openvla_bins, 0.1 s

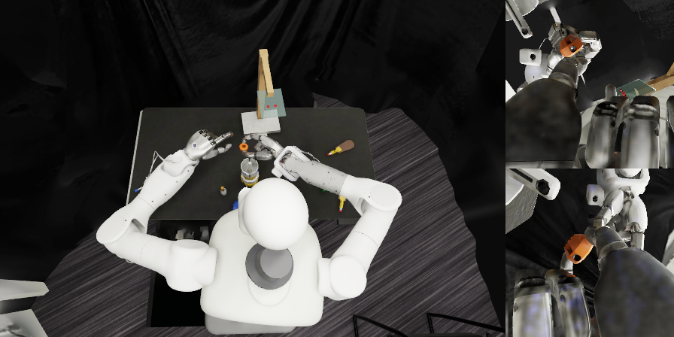R -36 -81 1103, -94 18 28, 0 84 -54, 32, tips -42 -81 200, -39 -121 200, -17 -80 100, 3 -81 93, 21 -87 83. L -91 -112 1064, 81 -30 51, 20 -68 -71, 42, tips -38 78 199, -36 129 200, -13 80 100, 8 81 93, 26 87 83. Camera 1275, 1 -35 -94

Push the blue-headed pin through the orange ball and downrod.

134 143 127 139 131 125 0 128 128 128 128 128 128 128 128 128 128 128 128 128 128 128 128 128 128 128 128 128 119 128 128 128 128 128 128 128 128 128 128 128 128 128 128 128
